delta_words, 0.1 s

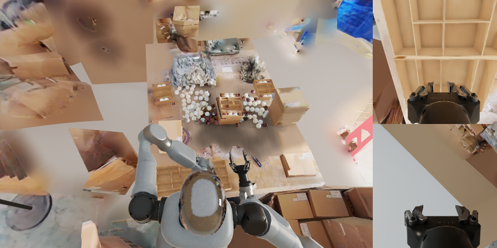R 289 1063 444, -24 -44 86, -72 68 14, 79. L 212 1393 394, 41 91 4, -13 1 99, 32. Camera 1422, 0 86 51, 100 0 0

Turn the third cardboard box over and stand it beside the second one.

R right 0 open 1 L away 2 open 1
